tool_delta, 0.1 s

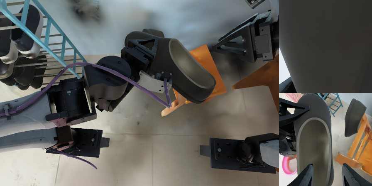R 154 315 204, -74 64 21, 58 45 68, 35. L 0 369 233, 54 28 79, -22 96 -19, 54. Camera 1079, -8 95 30, 100 8 0

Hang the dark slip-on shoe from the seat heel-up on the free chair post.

R465541504505493522500 L499511498492510492459
